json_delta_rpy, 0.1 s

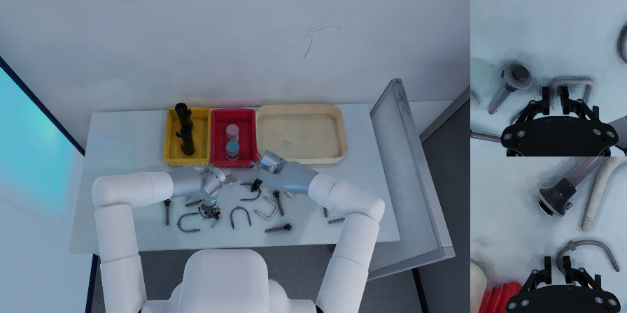R 490 -88 12, 8 15 -98, -89 47 0, 15. L 371 90 11, -10 8 -99, -66 -75 0, 14. Camera 10 -15 1262, 43 1 -90, 1 -100 0

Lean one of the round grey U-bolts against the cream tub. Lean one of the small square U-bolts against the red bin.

{"right": {"position": {"x": -0.2, "y": -0.3, "z": 0.1}, "rotation": {"roll": -0.2, "pitch": -0.1, "yaw": 0.2}, "grip": 0.00}, "left": {"position": {"x": 0.1, "y": 0.0, "z": -0.7}, "rotation": {"roll": 0.1, "pitch": 0.0, "yaw": -0.2}, "grip": 0.00}}
